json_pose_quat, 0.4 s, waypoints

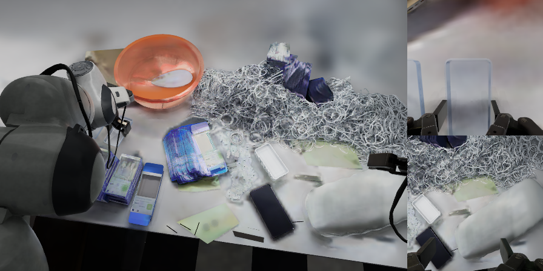R 399 -361 345, 33 -6 -94, -17 -98 0, 88. L 584 410 19, 0 0 -100, -25 -97 0, 63. Camera 152 30 898, 46 6 -89, 12 -99 0
{"right": {"position": [0.399, -0.361, 0.345], "rotation": [0.013, 0.982, -0.086, 0.170], "gripper": 0.088}, "left": {"position": [0.584, 0.410, 0.019], "rotation": [0.002, 0.992, -0.126, 0.001], "gripper": 0.063}}

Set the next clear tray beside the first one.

{"right": {"rotation": [0.014, 0.982, -0.085, 0.170], "gripper": 0.087}, "left": {"position": [0.582, 0.411, 0.019], "rotation": [0.000, 0.993, -0.122, 0.001], "gripper": 0.087}}
